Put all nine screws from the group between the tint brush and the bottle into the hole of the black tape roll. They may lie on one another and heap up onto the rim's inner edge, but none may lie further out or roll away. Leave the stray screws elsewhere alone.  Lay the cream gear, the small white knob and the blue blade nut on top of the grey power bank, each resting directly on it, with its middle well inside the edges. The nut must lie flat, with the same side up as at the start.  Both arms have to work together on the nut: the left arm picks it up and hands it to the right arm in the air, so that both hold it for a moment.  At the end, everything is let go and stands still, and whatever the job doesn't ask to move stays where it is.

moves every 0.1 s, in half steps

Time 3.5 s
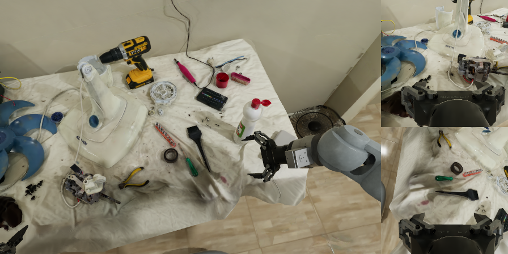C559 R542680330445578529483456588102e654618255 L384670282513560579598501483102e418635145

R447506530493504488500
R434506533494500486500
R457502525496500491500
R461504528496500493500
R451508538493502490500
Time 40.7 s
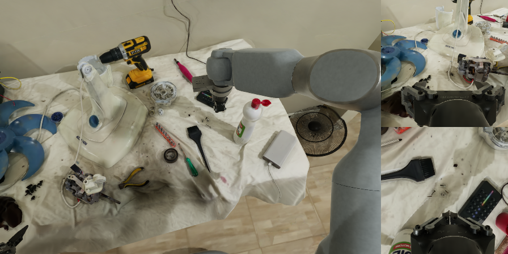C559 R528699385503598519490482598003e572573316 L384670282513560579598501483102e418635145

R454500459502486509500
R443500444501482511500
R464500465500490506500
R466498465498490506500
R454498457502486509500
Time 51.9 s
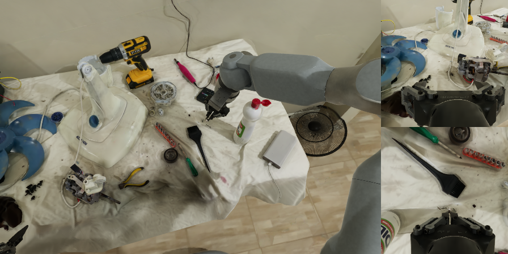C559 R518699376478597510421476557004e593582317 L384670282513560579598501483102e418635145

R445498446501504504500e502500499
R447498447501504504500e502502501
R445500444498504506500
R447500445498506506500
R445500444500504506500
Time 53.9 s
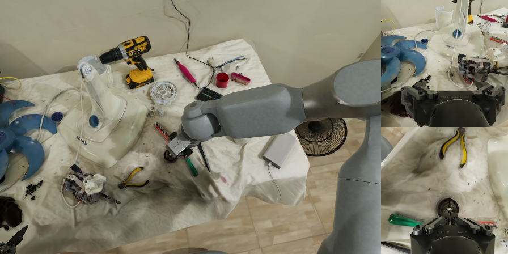C559 R486704344468594514434468567004e584586320 L384670282513560579598501483102e418635145

R500512500
R498512499
R499510502
R501506502500500500511
R501502504500500500511
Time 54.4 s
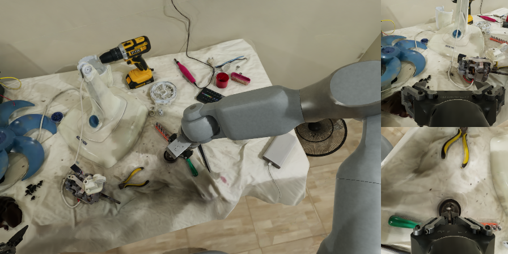C559 R485706344468594514434468567009e584587321 L384670282513560579598501483102e418635145

R499500504500500500508
hold
hold
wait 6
R507474504500488494500
R514446508501476488500
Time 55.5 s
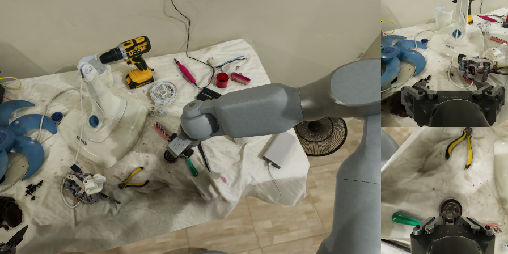C559 R487704343471595511428471563014e583585320 L384670282513560579598501483102e418635145

R529452538503474488500
R546478551501476488500
R552494551501482488500
R550494550501482490500e516508501
R554496551501478490500e518514503
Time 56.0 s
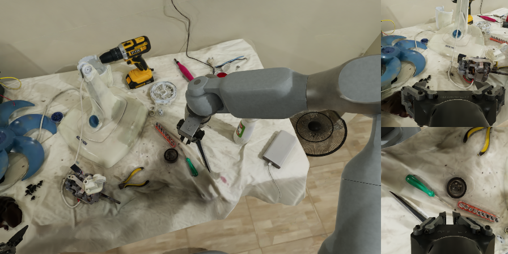C559 R498699353480598505413480544014e584581318 L384670282513560579598501483102e418635145

R553498553501480490500
R554500551501480490500
R556502552499480489500
R557502554500480487500
R552504551501482490500
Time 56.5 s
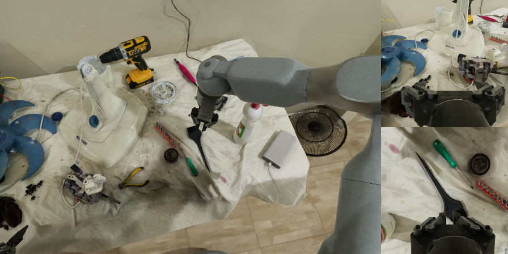C559 R512699366489599502404489525014e585583319 L384670282513560579598501483102e418635145

R540506541500484492500e506520508
R535508531500488494500e506522508
R524506526501492496500
R521504521501492496500
R513502512
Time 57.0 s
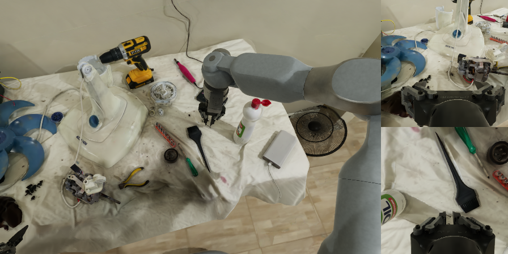C559 R520701372495600501401495515014e585586320 L384670282513560579598501483102e418635145

R508508509499494498500
R507512506499492496500
R507512506501494496500
R505510504501494496500e505520506
R503508505501494498500e507522506
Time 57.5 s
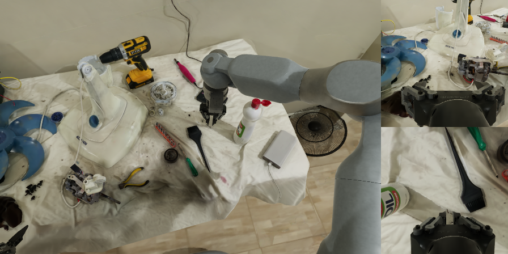C559 R522704374499600501400498509014e584589321 L384670282513560579598501483102e418635145

R499510502498494499500
R503508505499494498500
R501504504
hold
hold
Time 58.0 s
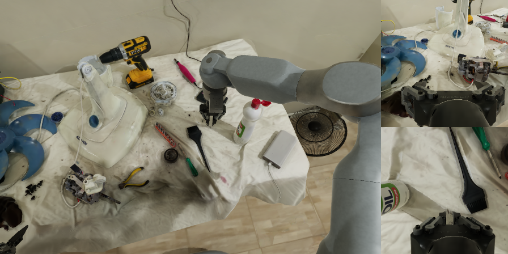C559 R522705374500600500400500505014e583591322 L384670282513560579598501483102e418635145

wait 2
R502514499
R504526499
R502528499
R500522500
R498512501502500501486
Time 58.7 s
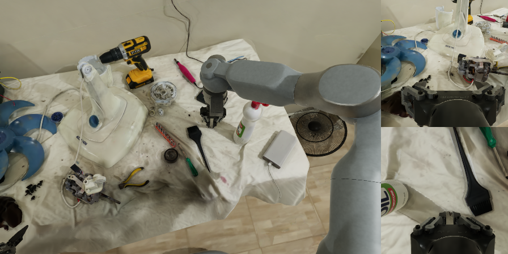C559 R523710374500600500400500505014e583593323 L384670282513560579598501483102e418635145

R498506499502500501486e508512502
R499504496500500500494e508510502
R497502495
R497502495
R497502495
R499486496
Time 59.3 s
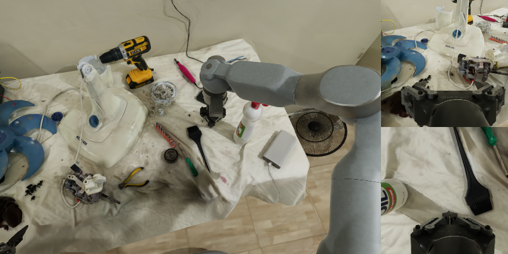C559 R523710374500600501400500505002e584594323 L384670282513560579598501483102e418635145

R499470496
R499444504
R498426506
R498450508
R500480506e511502499
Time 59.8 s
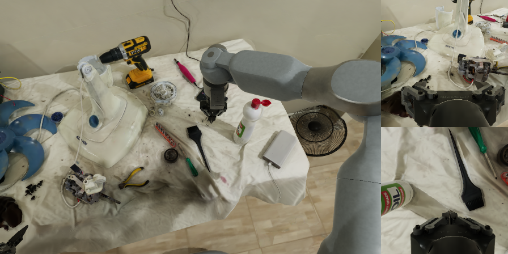C559 R523699374500600501400500505002e585589321 L384670282513560579598501483102e418635145

R501496502e508510500
R499496502
R499496504
R501496504
R501496504
R501496504
hold
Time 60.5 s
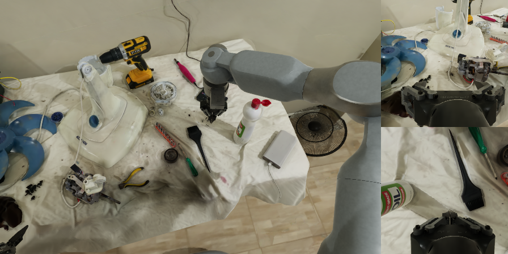C559 R523699374500600501400500505002e587590321 L384670282513560579598501483102e418635145

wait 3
R476500481500512506499
R453500461500526513499
R463502464499514510499
R463502464499514510499
R450500458500524515499
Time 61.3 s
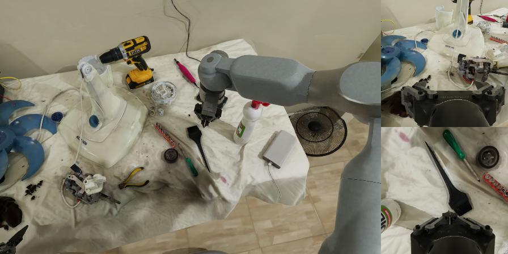C559 R514699368491600503403491524002e589589321 L384670282513560579598501483102e418635145

R454500457499518512499
R456500458499518512499
R446500455500526515499
R454500457499520510499
R455500456499518510499
